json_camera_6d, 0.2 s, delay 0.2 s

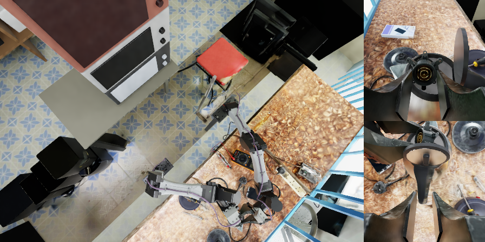R 240 442 960, 49 74 46, -82 57 -5, 23. L 318 530 991, -79 61 -11, -62 -78 13, 36. Camera 1271, 0 -18 -98
{"right": {"position": [0.240, 0.442, 0.960], "rotation": [0.297, 0.357, -0.885, -0.821, 0.569, -0.046], "gripper": 0.023}, "left": {"position": [0.318, 0.530, 0.991], "rotation": [0.003, -0.168, -0.986, -0.617, -0.776, 0.131], "gripper": 0.036}}

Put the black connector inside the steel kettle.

{"right": {"position": [0.240, 0.442, 0.960], "rotation": [0.296, 0.358, -0.886, -0.821, 0.569, -0.045], "gripper": 0.024}, "left": {"position": [0.318, 0.529, 0.987], "rotation": [0.005, -0.166, -0.986, -0.615, -0.778, 0.127], "gripper": 0.000}}
